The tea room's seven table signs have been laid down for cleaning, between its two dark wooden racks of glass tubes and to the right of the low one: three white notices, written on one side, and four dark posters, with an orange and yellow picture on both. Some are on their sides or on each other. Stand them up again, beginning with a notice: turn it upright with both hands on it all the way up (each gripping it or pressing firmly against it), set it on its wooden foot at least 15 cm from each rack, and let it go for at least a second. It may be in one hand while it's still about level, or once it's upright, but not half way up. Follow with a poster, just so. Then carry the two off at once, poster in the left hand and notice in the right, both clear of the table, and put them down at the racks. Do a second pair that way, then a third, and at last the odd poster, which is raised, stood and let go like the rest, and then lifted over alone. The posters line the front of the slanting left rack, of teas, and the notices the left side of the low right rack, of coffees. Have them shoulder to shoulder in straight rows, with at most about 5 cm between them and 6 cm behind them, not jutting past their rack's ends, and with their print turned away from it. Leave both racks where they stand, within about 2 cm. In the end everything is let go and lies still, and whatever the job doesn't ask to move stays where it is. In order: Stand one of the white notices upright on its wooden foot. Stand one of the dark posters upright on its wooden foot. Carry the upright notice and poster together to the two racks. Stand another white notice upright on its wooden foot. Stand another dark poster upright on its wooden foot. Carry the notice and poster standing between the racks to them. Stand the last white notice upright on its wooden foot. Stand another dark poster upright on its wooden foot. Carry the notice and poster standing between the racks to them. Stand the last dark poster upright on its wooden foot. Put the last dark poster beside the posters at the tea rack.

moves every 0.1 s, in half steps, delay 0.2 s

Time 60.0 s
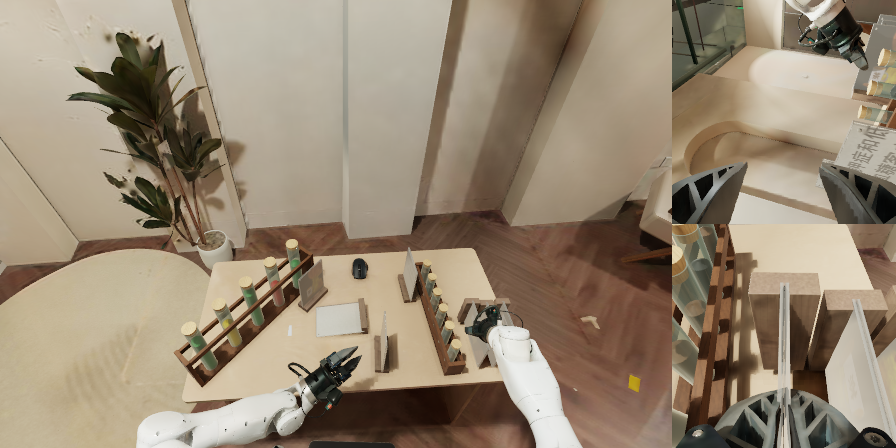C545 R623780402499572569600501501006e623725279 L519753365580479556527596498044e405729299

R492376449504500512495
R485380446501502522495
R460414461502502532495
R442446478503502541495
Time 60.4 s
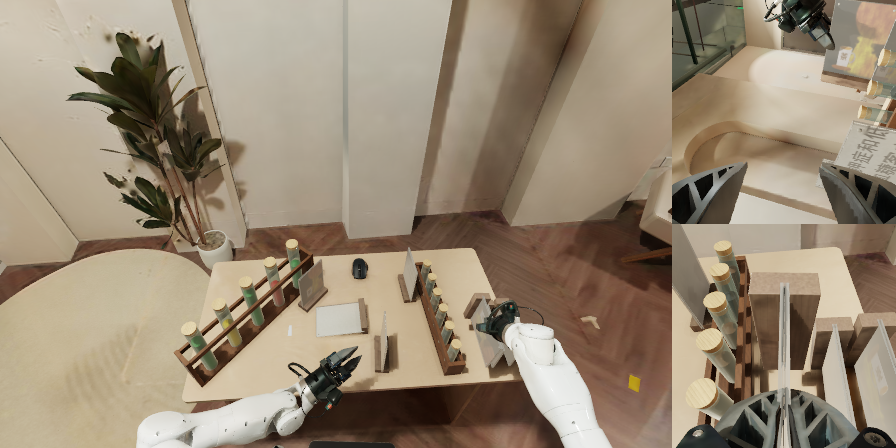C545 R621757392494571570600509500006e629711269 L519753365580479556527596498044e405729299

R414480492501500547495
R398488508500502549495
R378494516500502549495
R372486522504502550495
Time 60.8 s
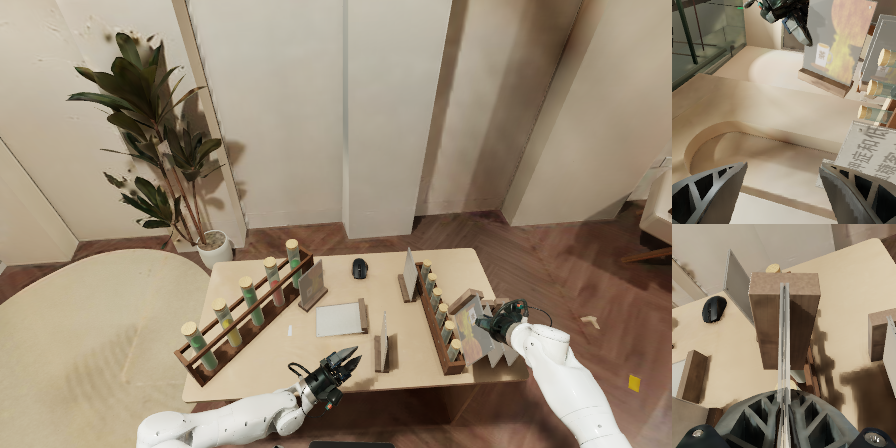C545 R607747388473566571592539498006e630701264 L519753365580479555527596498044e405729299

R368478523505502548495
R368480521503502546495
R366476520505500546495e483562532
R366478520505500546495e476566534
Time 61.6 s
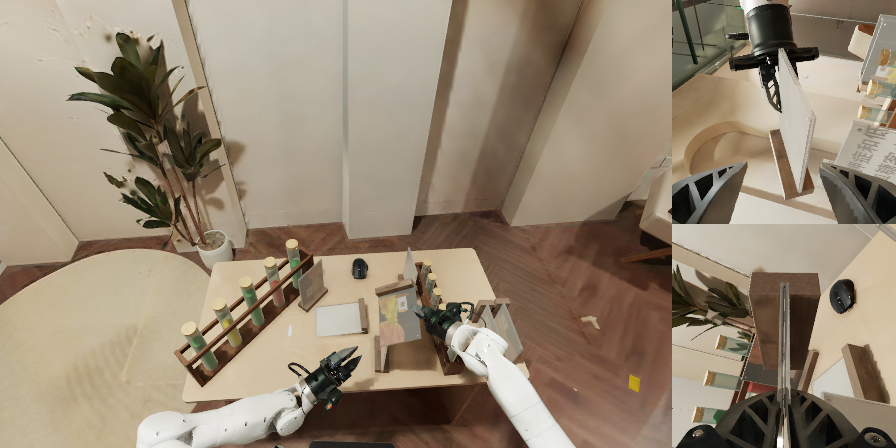C545 R555743396441533574546589497006e623728276 L519753365580479555527596498044e405729299

R445486507502500520495 L503450491
R482492502502500507495 L501480498
R501490503 L497500503
R500492500 L497500503
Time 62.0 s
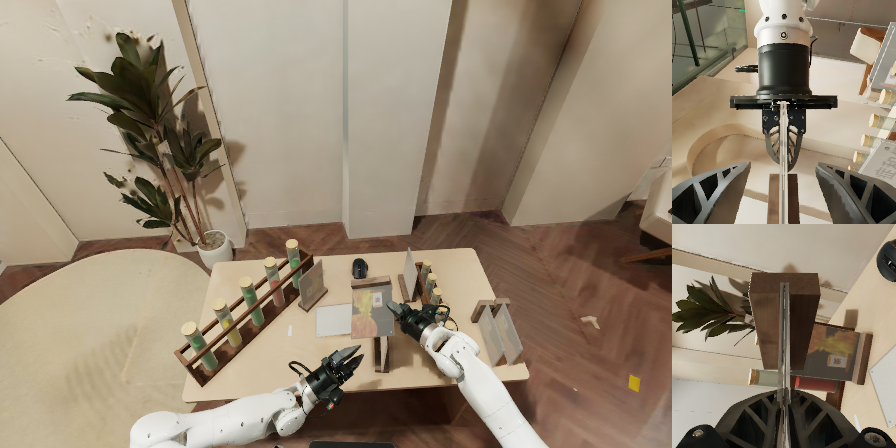C545 R539742398436521574528596497006e616739280 L520746363581479555527596498039e403727298

R500494500 L497500503
R500492500 L497500503
R500492500 L497500503
R500496500
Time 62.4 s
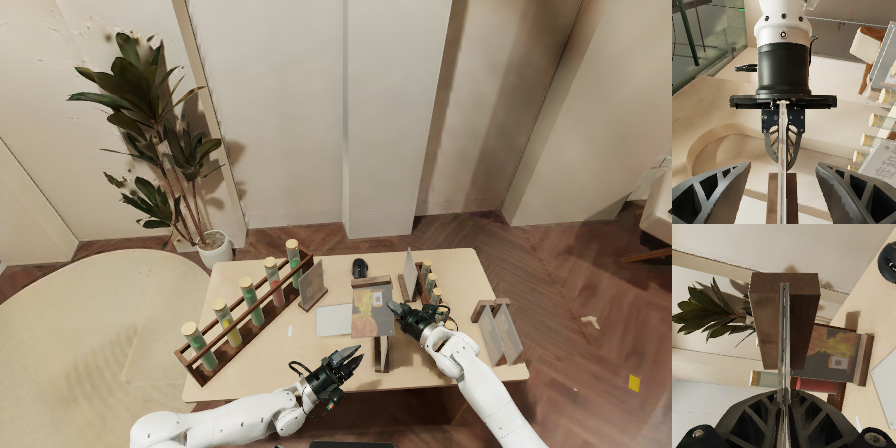C545 R539741398437520575527596498006e616739280 L520746363581479555527596498039e403726298

hold
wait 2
L509496529
L521492556
L530486567
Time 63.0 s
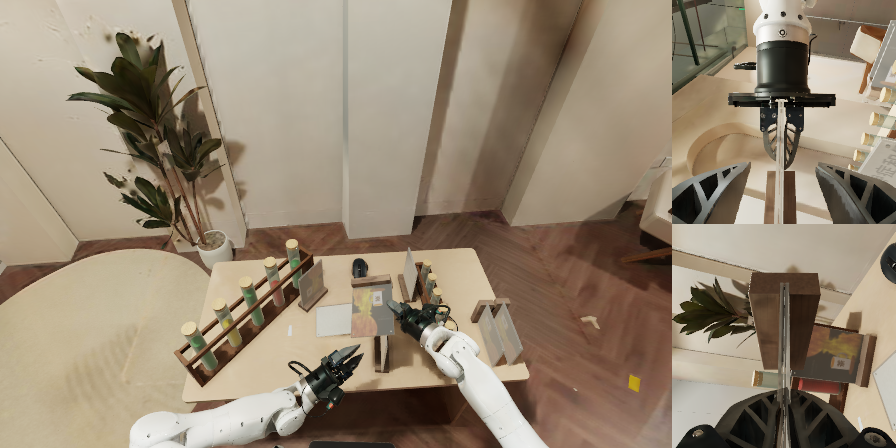C545 R539741398436519575527596498006e616739280 L520746364580479556527596497039e404727298

L528488567
L519492543503500499461
L511494517503500499461
L506498500500500500476
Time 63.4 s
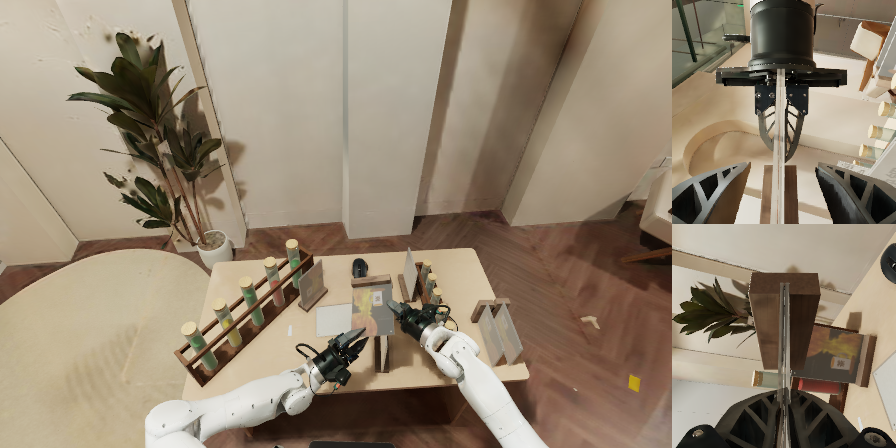C545 R539741398437519575527596498006e616739280 L524745376580479556527596498032e409728304

L504500499500500500495
L504502499500502500495
L503502499500502500495
hold
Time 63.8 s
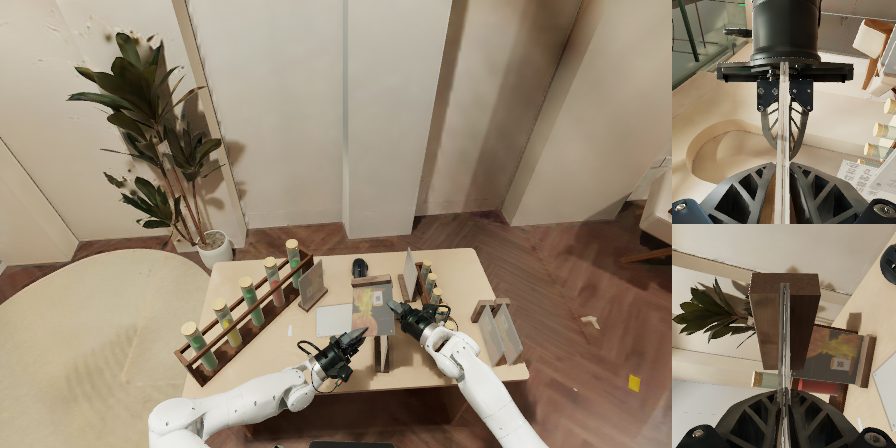C545 R540741399437519575527596498006e616739280 L525744378580478556527596498006e410729306

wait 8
R482512492485502501495 L482502492485504501495
R463524483472506501495 L462504483472506503495
R444526477465508503495 L441500480465508505495
R439532475460510505495 L435502480460510505495
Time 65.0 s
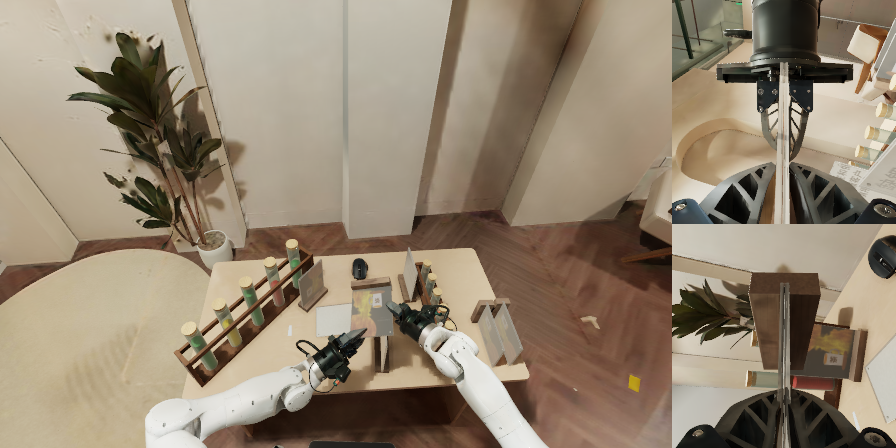C545 R538743397438525574527596490006e615739281 L523745377581483556527596490006e407726304

R436532472459510507495 L432502481458510507495
R436532470459510507495 L432502483458510507495
R434532471459510509495 L433502486458510507495
R434534471457510509495 L432504488457508509495
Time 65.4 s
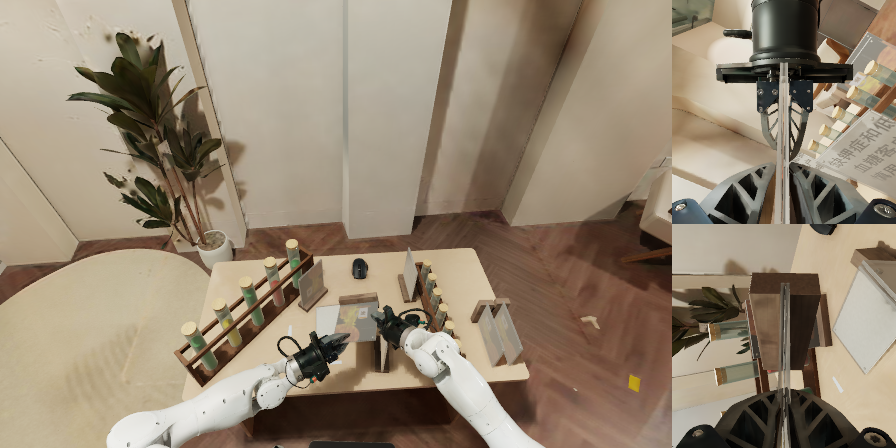C545 R526752392442545568522589459006e610743287 L510747373586503551521589459006e397716293

R434534471458510511495 L433506492458508511495
R434534471458510511495 L434506495458510511495
R433536469458510513495 L436510495458510513495
R433534469458510513495e438526527 L437512498459510514495
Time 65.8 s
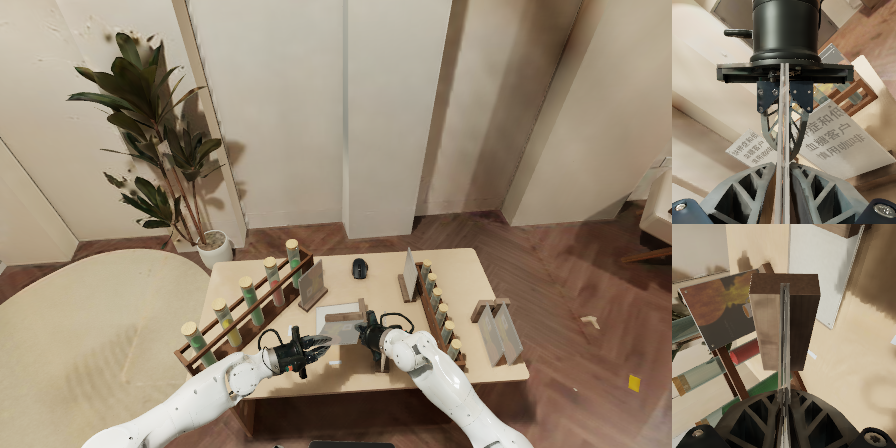C545 R514761385444562555512572432006e600747295 L497748370588524540512572431006e392708285

R433536467457510515495 L439516498459510514495
R433536469459512516495 L441516499458510513495
R434538465457512515495 L443522500457510515495
R434538465456512517495 L445524500458510517495
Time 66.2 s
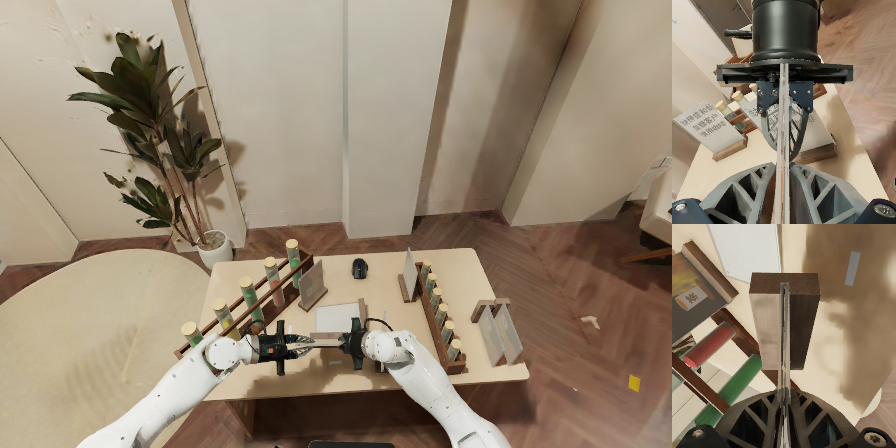C545 R500769378441571538501548412006e589752300 L484751369588541523500548412006e392706285

R434538465458512517495 L447526501458510517495
R434538465458510517495 L449528500458510517495
R441532469463510517495e434530484 L456528500463508517495e526514549
R448528472468510514495e436528478 L462526500468508514495e526514547
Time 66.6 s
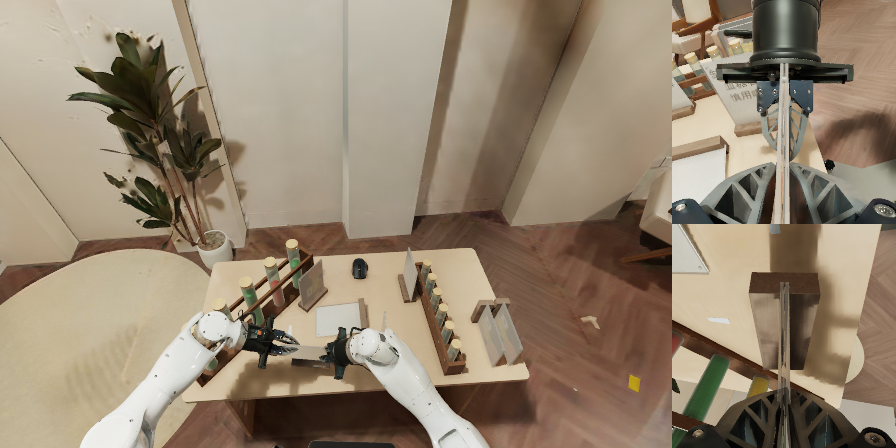C545 R487777370435573521489518402006e578756301 L472756368583556501489519402006e395706292

R472514484480506508535 L481518500481504506495
R493502496492502504535 L498508499493500502495
R522506499497502501526
R539514492498502499507 L501494504
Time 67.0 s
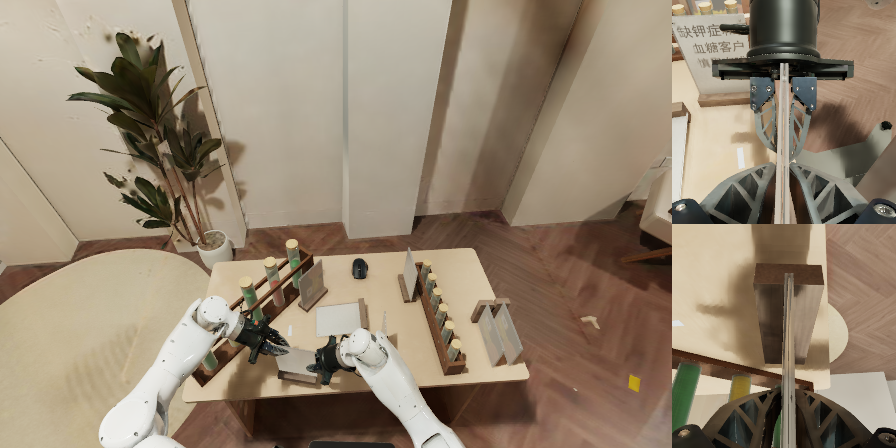C545 R479781366430570512485501401024e569760298 L466760368578561487483500401006e399708300

R568516492504500495500 L501494504
R585510491509496492500 L501494504
R577494503524494485500 L501494504
R556478510539490479500 L501494503e499486502
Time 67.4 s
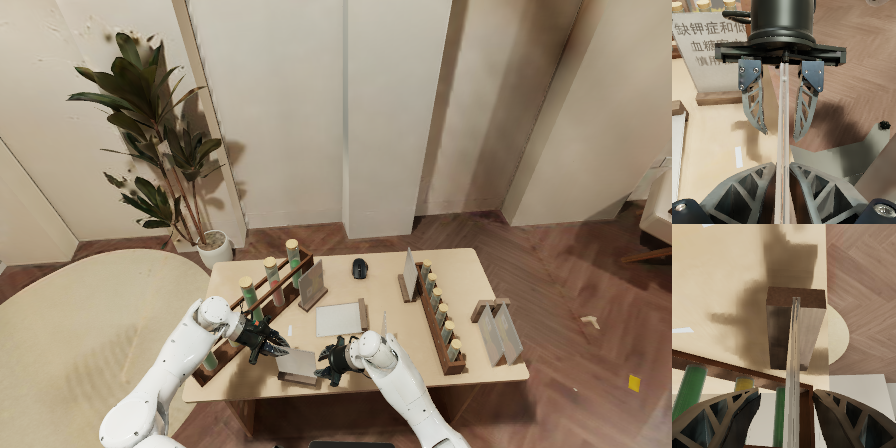C545 R487781365430570513486505401040e575760295 L466761367578561486483499401006e399707300

R543470510544486477500 L506494515501484498495e491484489
R542470512544488477500 L507496523500470500495
R542470512544488477500 L513496530500458500495
R540472512542488476500 L518494534500452500495
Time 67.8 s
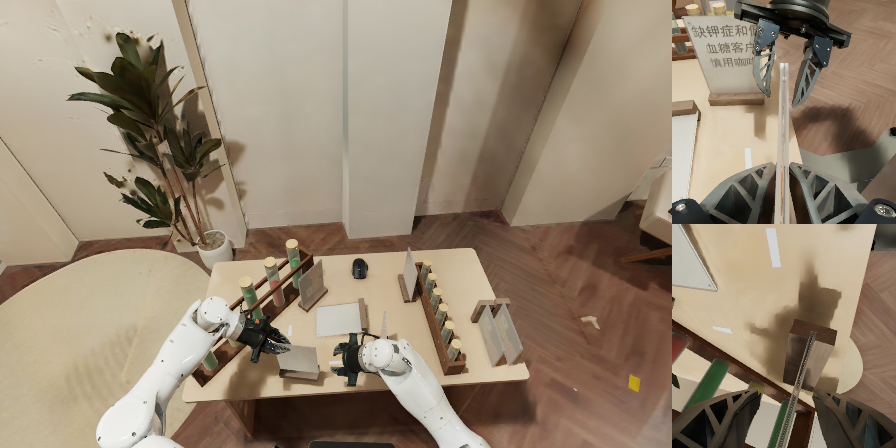C545 R499776368438573529496534406040e586758293 L467760370579561494492500400006e398706298

R542472512542488476500 L519504532498452499495
R542472512543488479500 L519514530500454500495
R542474512543488479500 L515540518500466500495
R541478510542488476500 L513558506499480497495
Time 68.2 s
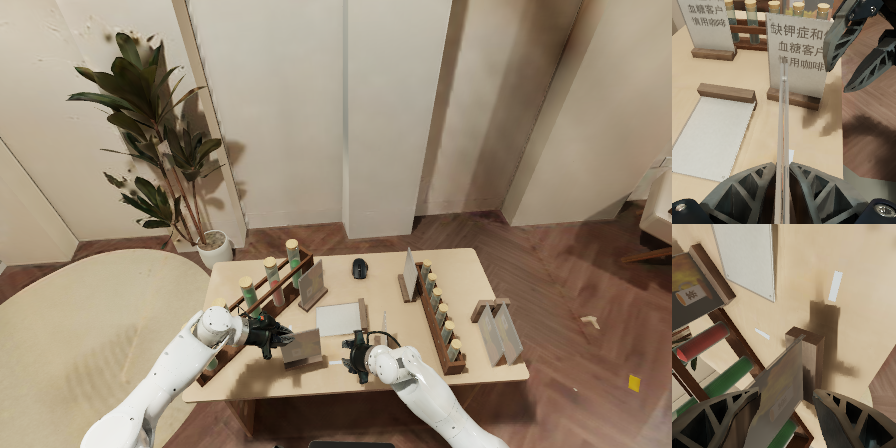C545 R507768371446569548512563423040e595754291 L469760379576561522528500404006e394705292

R542476512542488476500 L506558500496490499495
R542474512541488478500 L506544496
R545476511541490478500 L503526499
R547476512541490478500 L501520498
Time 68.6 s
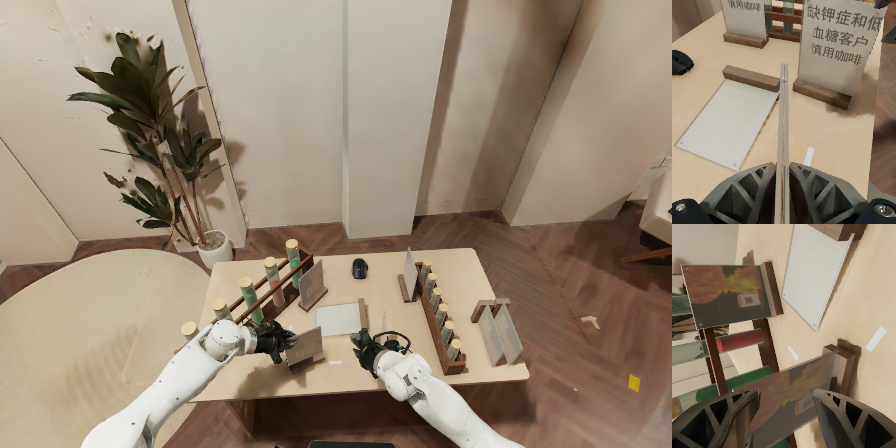C545 R514760375450558564530581450040e605749286 L471769381572561532541500409006e394707290

R542480512534490480500 L502510501
R540482512532494481500 L502506501
R527492509517498489500
R514506503
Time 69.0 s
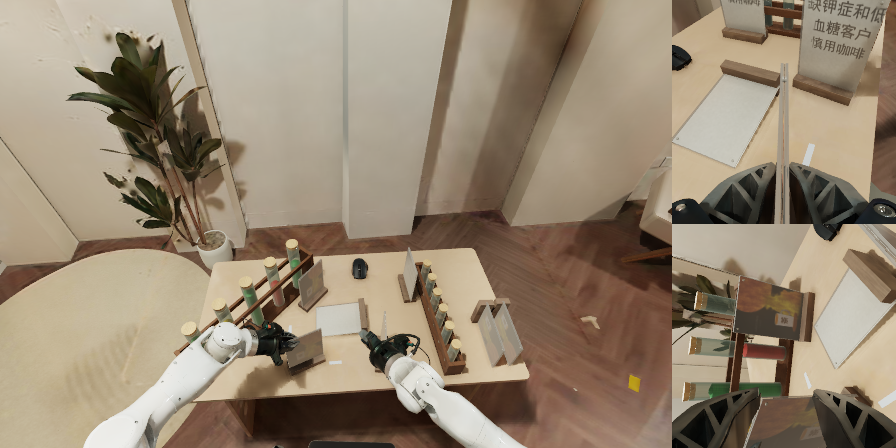C545 R521753377451544575545587479040e613743281 L471771381572561532541500409006e394708291

R509506503
R511506506
R511506506
R511506506
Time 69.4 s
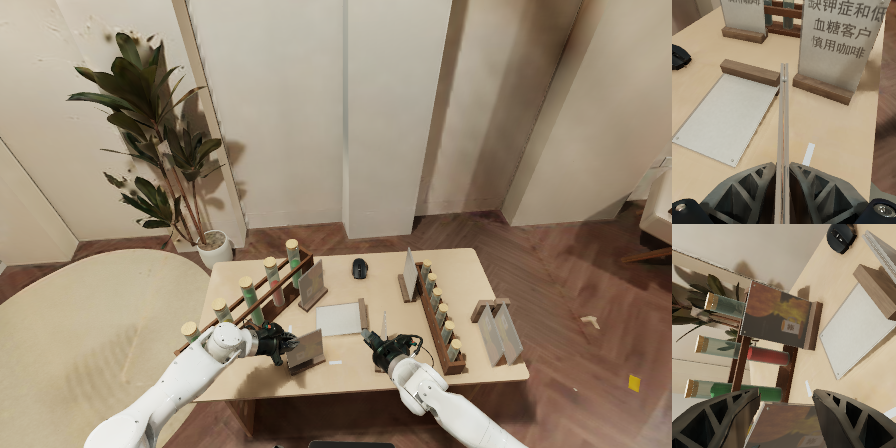C545 R523752377451542576548586484040e615741279 L471772381572561532541500409006e394708291

R509504505
R506504502
hold
hold
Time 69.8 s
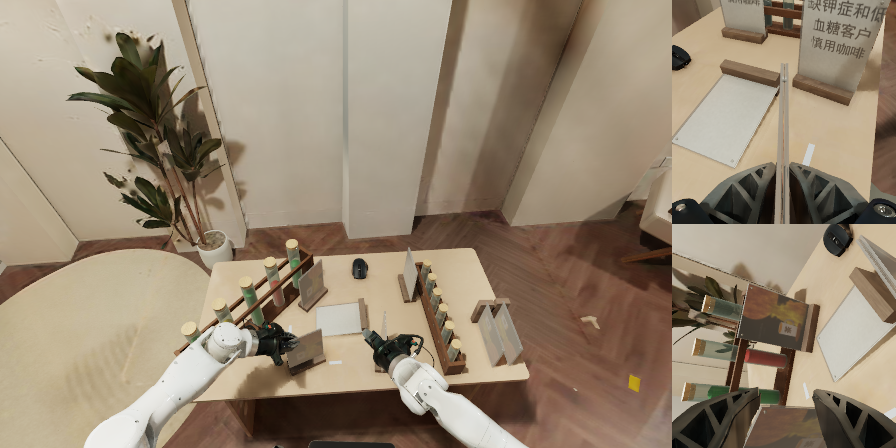C545 R524753378452542577548586483040e615741279 L471772381572561532541500409006e394708291

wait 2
L501498498500500500539
L499498497500500500539
R511502506506502487500 L499500497500500500529
R522502510511504474500 L496500499500500500509
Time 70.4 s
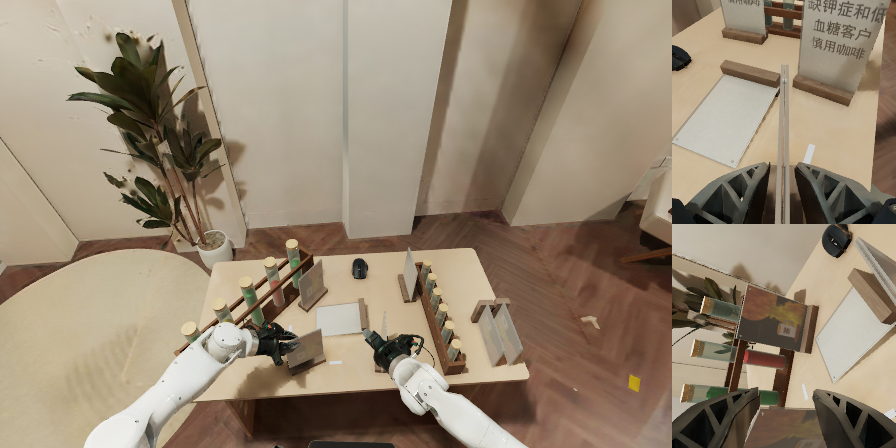C545 R524753378452543577548586483040e615740279 L471772381572561532541500409025e394708291

R525504508513502462500
R526502511517502457500
R525504508517502455500
R523508506515502455500
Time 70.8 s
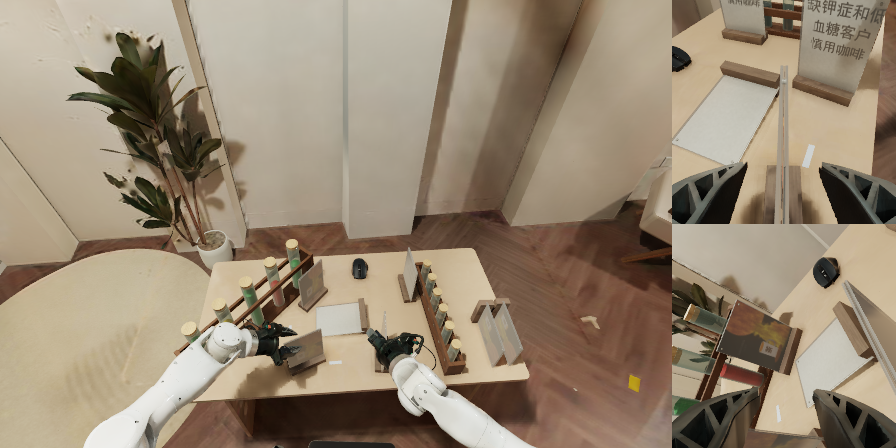C545 R530754380464545582565575487040e615739281 L471771381573561532541500409044e394708291

R520508503515502455500
R518508502517502455500
R514512496515502455500
R513516494515504455500
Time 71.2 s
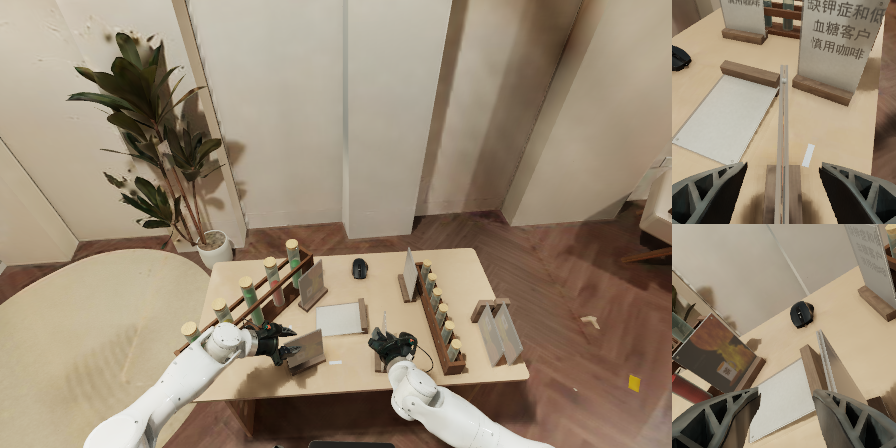C545 R537755383483543589587549493040e615738285 L471771381573561532541500409044e394708291

R508518490515504456500
R506522487513502456500
R503520486514502460500
R501520485512502466500e481528494
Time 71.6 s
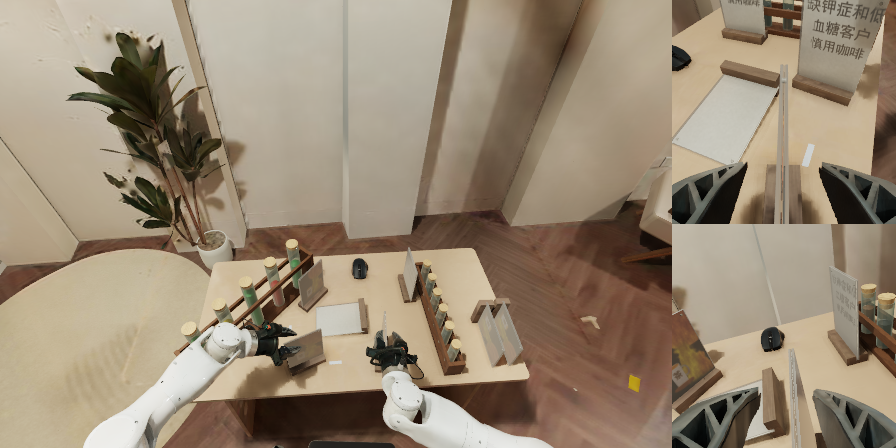C545 R541758382500534594598519494040e612740287 L471772381573561532541500409044e394708291

R495516490504500482500e486522491
R496512494
hold
hold
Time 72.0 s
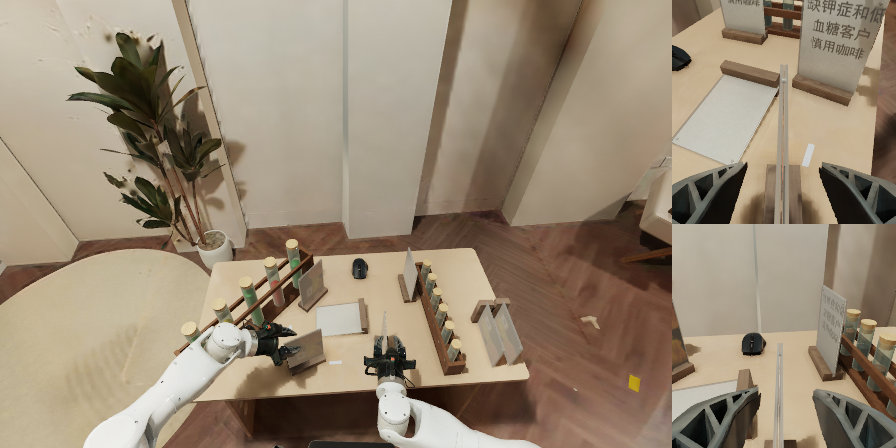C545 R542760380507527596600500493040e609744287 L471772381573561532541500409044e394708291

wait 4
R500526519
R501552540
R504560544 L502502501
R504550537 L504504501
R502526524501500498460 L505504504500500500460
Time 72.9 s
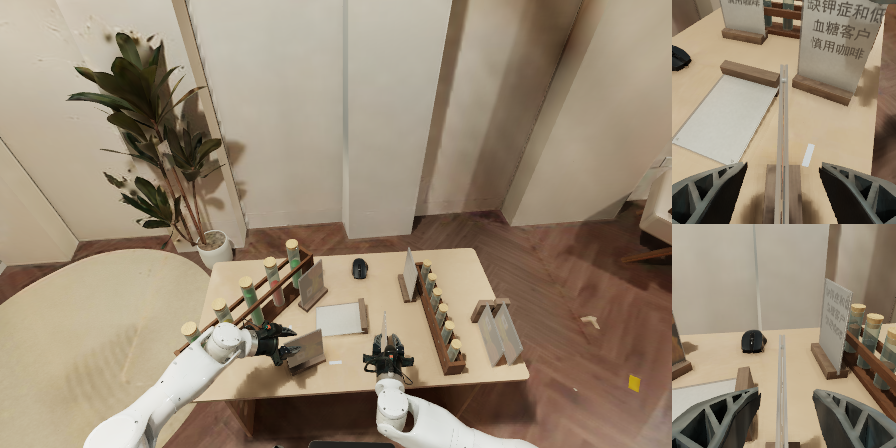C545 R541767385506528596600501493040e608745288 L471772381573561532541500409044e394708291

R500510513501500498460 L505504504502500501460
R498500506502498501475 L503502503502500501471
R497500501500498500495 L503502499500500500491
R500500500500500500495e498506493 L503502499500500500495
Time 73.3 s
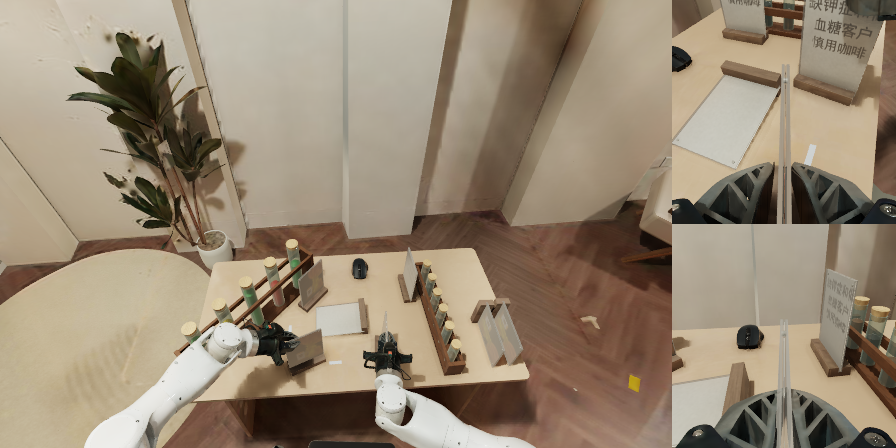C545 R542771389507527596600500493006e606746289 L472772381572561532541500409008e395708291

R501500498500500500495e498506493 L502502501500500500495
R500500500 L502502501500500500495
hold
R500478500 L500482500
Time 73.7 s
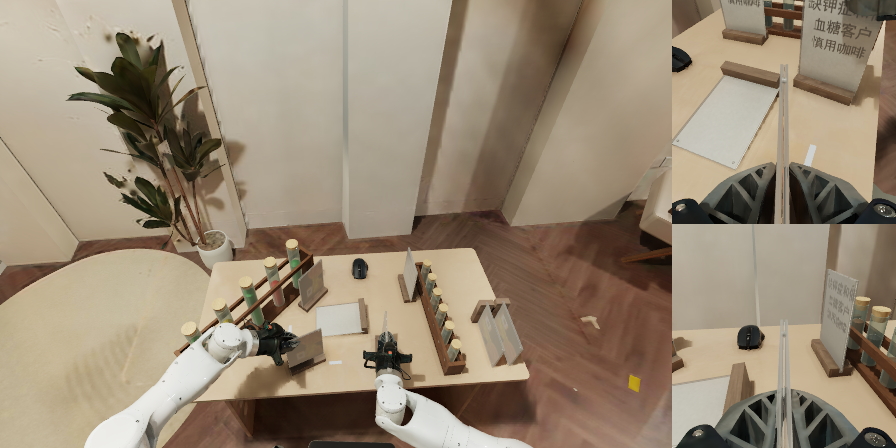C545 R542772389507527596600500493006e606747288 L472772381572561532541500409006e395708291

R502456501 L500464500
R528432516502498501495 L489436515500494500495
R552424533504496501495 L476418532503488499495
R586444551504494499495 L450438561504478499495
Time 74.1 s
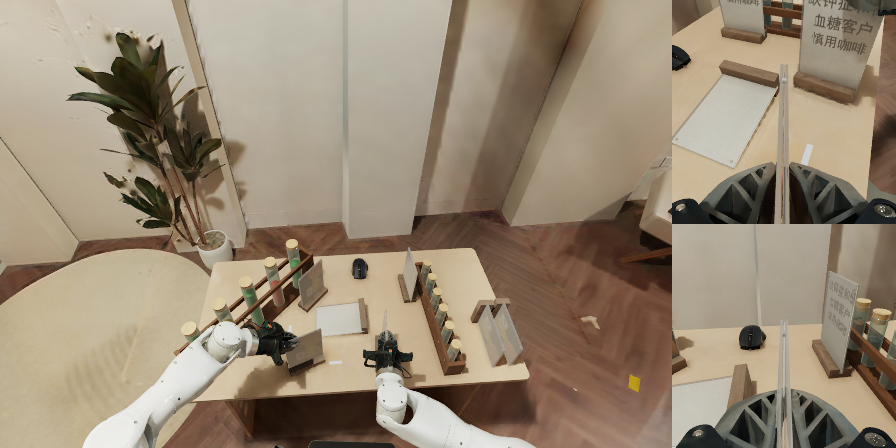C545 R542768389505529595600500494006e607744288 L471769381572562532541499409006e394707291

R604472561504492499495 L431466580504468499495
R618492576503494497495 L425492597504460501495
R608498585503492497495 L436500601504460501495
R590504596503492499495 L458516598504464501495
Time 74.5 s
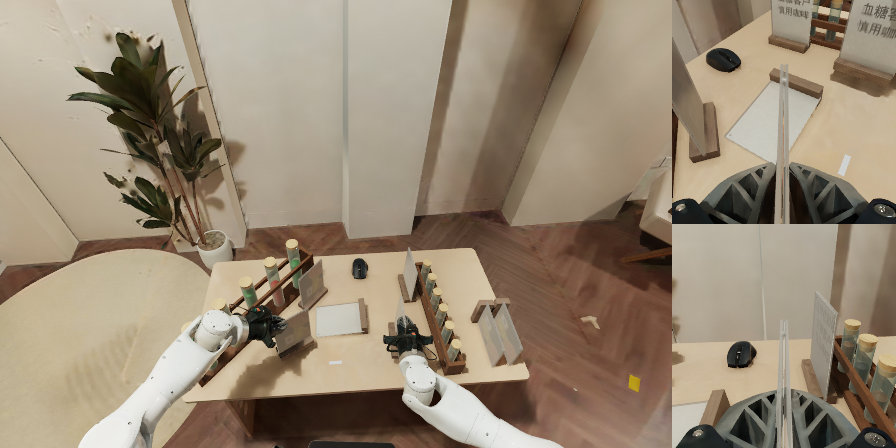C545 R558761399499529596600501501006e617734285 L460761394564562545558500418006e394706291

R579512603503492499495 L470526593503468499495
R552526583503494499495 L496532568501482498495
R536536561 L507534549502492501495e528530537
R512538534 L511524531e519526524
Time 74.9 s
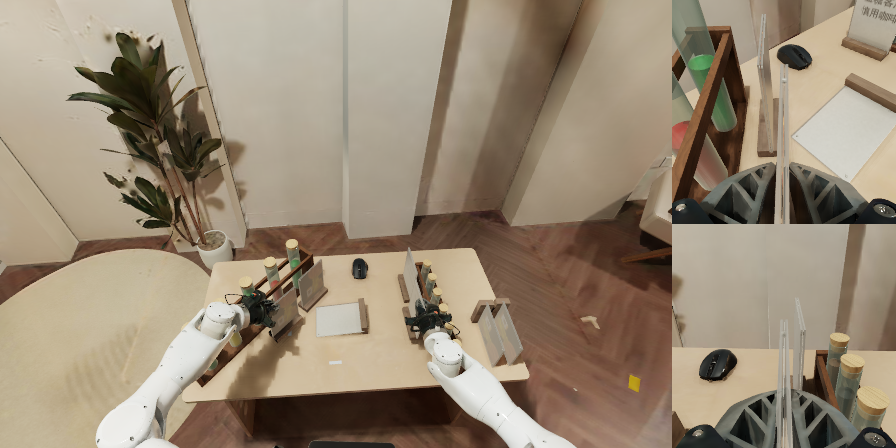C545 R574764417491528596600500509006e617731287 L452766412551562560575502434006e398709298

R506526521 L507514522
R502514511 L504504514
R500508506 L504504506
L499502502
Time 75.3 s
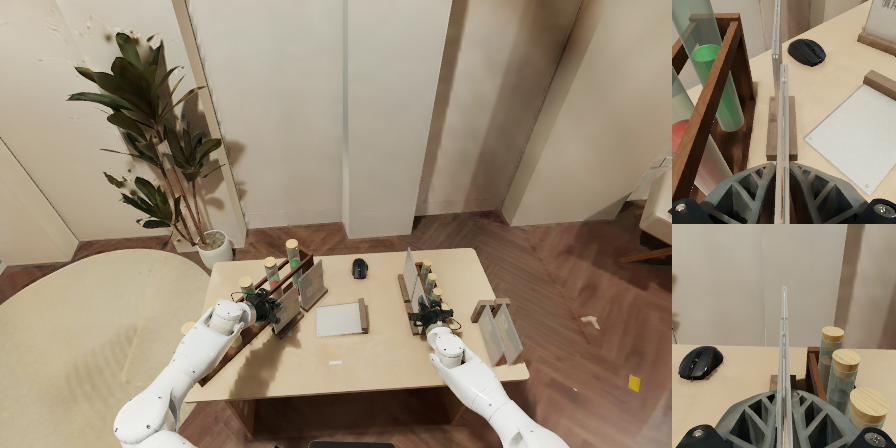C545 R577771424492528596600500509006e614734291 L454772418549562562577503436006e402713303

hold
hold
hold
hold
hold
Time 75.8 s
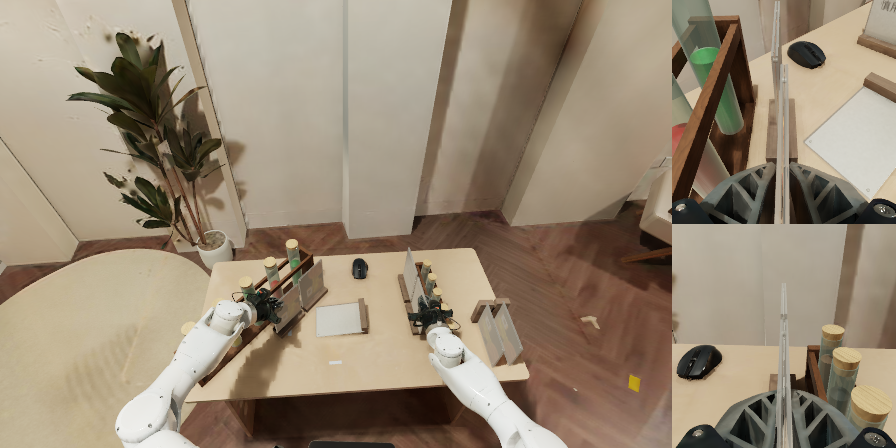C545 R577772424492528596600500509006e613734292 L454772418550561562577503436006e402713304

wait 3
R501500498500500500539 L500500500500500500540
R501500498500498500539 L498500499500500500540
R502470488498498499529 L496462492501500498538
R505438479498500499509 L492428487501500498518
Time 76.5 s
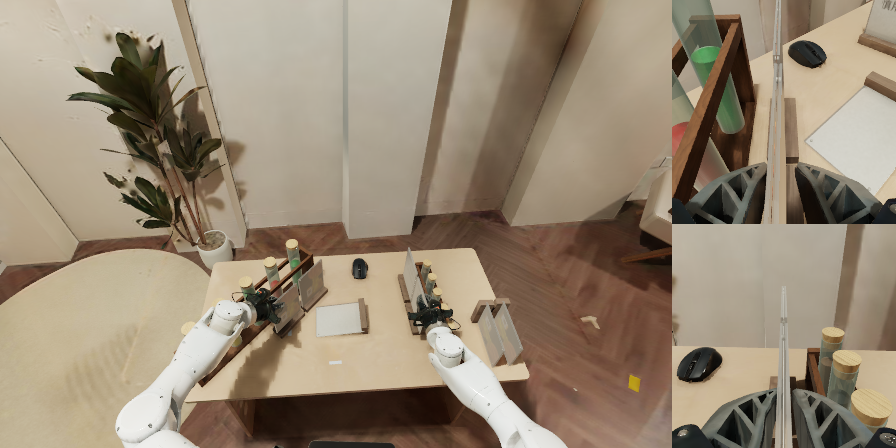C545 R577771424491527596600500509025e614734292 L454772418549561562577503436025e402713303

R477426482494502498500 L498400487500500487506
R450438485487502495500 L508400482497498478500
R413486500481500494500 L521442482495496465500
R394532513477502492500 L533482484494496456500
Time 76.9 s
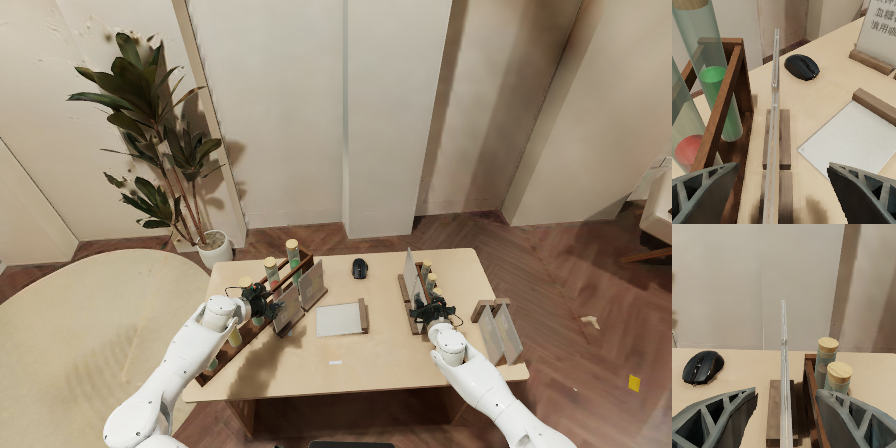C545 R575761421493532594600499508043e615731291 L453760415552560561577497437053e399710300

R387568504473500493500 L534516480491496453500
R396572494475502492500 L531516483491494453500
R404576484478502490507 L529516484491494453500
R401580475479500493507 L530514485491496453500
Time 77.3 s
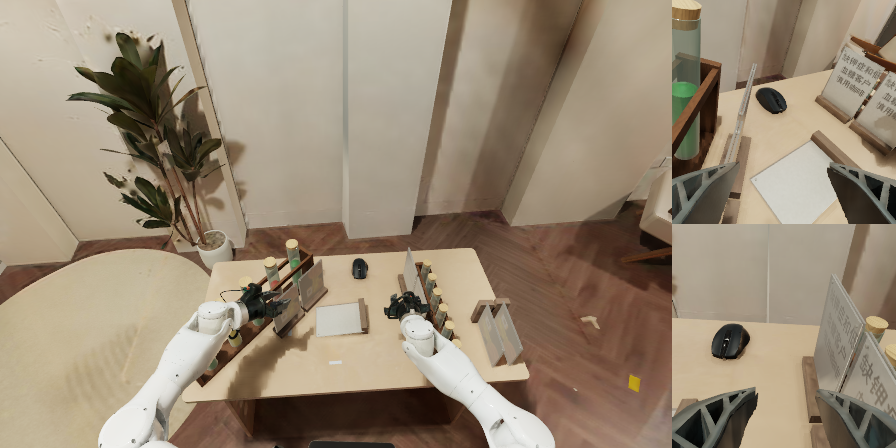C545 R555768421497547588600494506043e605736302 L460755412567543560574469440053e398712297

R412582468481502494500 L533516484491496453500
R412586461483502494500e428544512 L533514484491496453500
R424580462485500495500e435538505 L533516484489496452500
R436568465484500497500 L532514486489494452500e516550495
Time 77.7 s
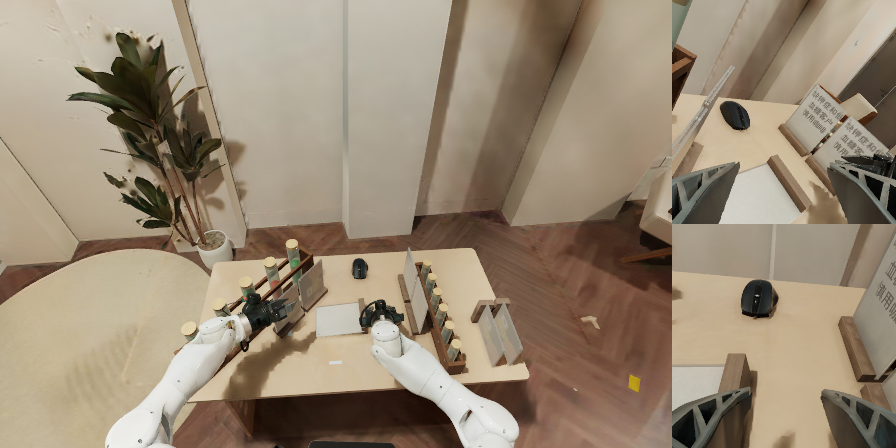C545 R537782417502558581599490505050e591742308 L466757409577521561560441445053e399718296

R470538483491502497500 L533516484491494453500e519554494
R488518492 L533514484491494451500
R503506497 L533516484491496453500
R501506496 L533514484491496453500
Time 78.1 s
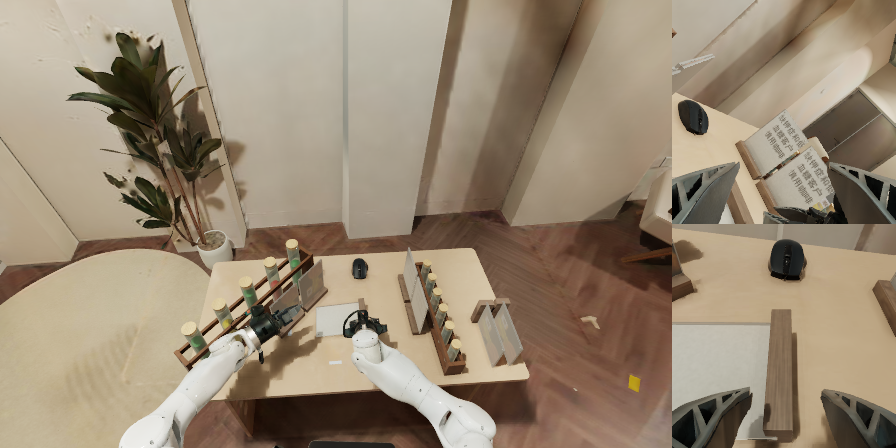C545 R526792412503564577599488505050e582747309 L473759406578498563537421452053e402727296

R499506497 L530514487491496459500
R499504497 L527514488491496465500
R499504497 L513504494496496480500
L505502498500498494500
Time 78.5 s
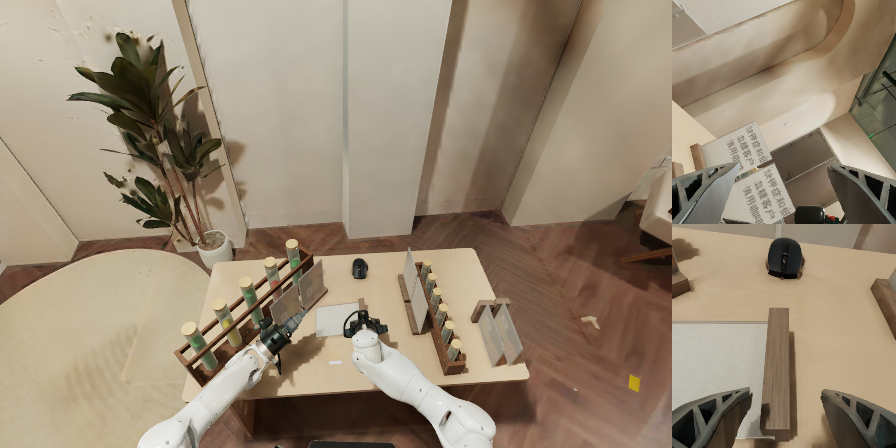C545 R527793412504564576599488505050e582747309 L480762402572478566511410458053e407736296

L497496503
L499496502
L499494502
L499494502
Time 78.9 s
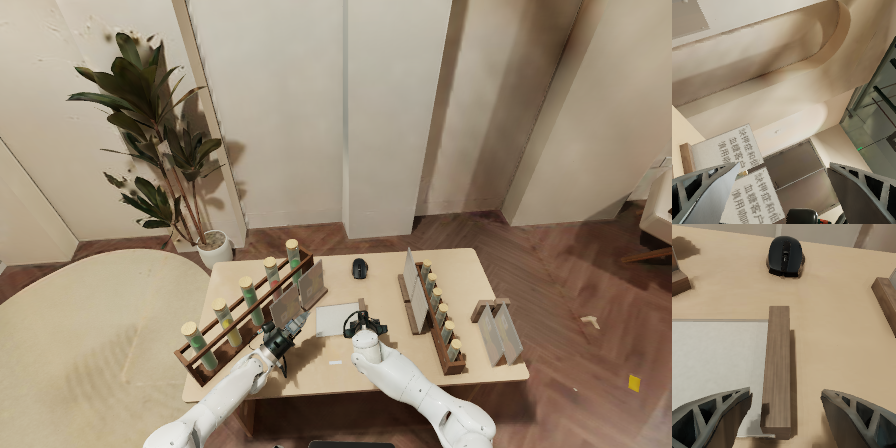C545 R526793412504565576599488505050e582747309 L481763402570475567506409459053e409738296

L499496502
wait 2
R499518521
R497538541
R504546556
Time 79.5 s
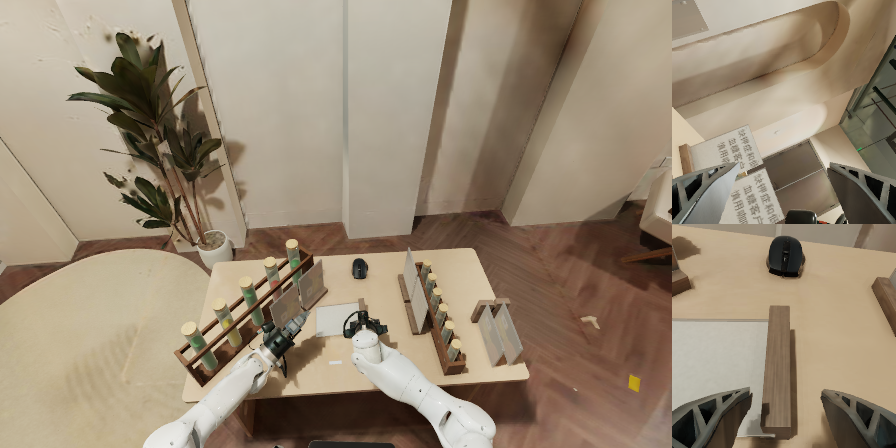C545 R526794412503565576599488505050e581747310 L481763402570475567506409459053e409738296

R507546559
R510536550
R510526539
R506514525501500498460
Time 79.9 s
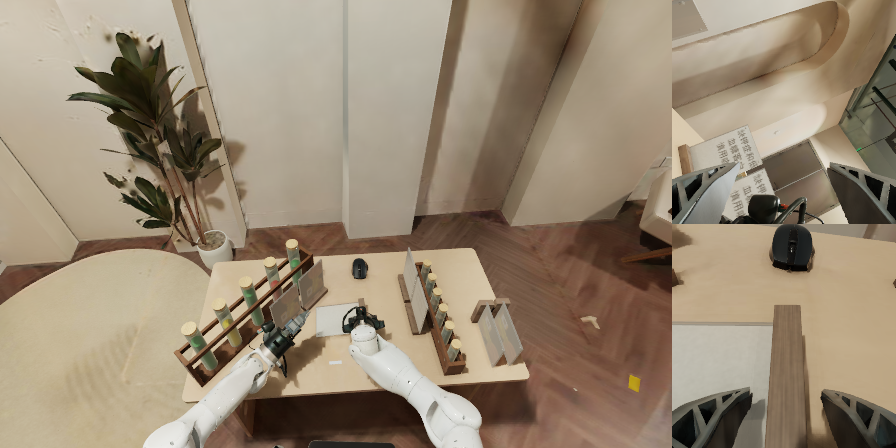C545 R525803422503565576599489506050e574746314 L481762402570474567506409459053e409738296

R506506515501500498460
R504498508501500498464
R501496504501500498478
R501496503502500501478
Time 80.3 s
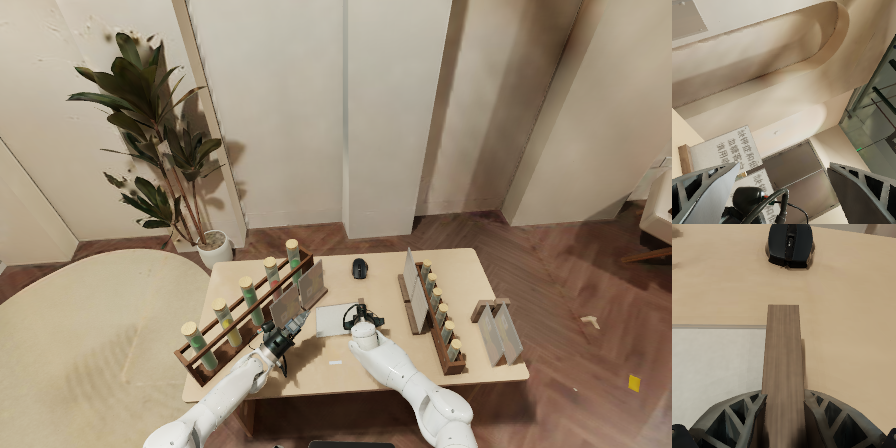C545 R526807426504565576599488506023e570744316 L481762402570475567506409459053e409738296

R501496503502500501478
R501496503
R501496503
R501496503
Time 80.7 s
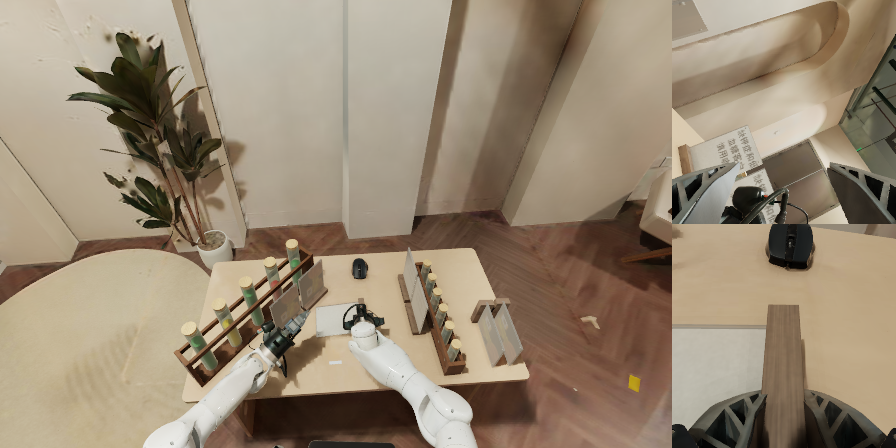C545 R526807426504565576599488506023e570744316 L481762402570475567506409459053e409738296

R501498503
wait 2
R508480494
R517460489
R525432477
R528416467503500503490
R521400458520494509490
R514396448532490513490
